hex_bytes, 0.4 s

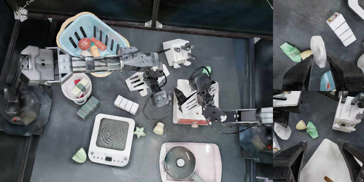R 176 917 306, -48 52 71, 84 4 54, 57. L 36 955 310, -10 99 -5, -89 -12 -44, 22. Camera 1062, 1 96 29, 100 -1 0

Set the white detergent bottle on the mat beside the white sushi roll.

8008008008008008000008237C895F800800800FFF
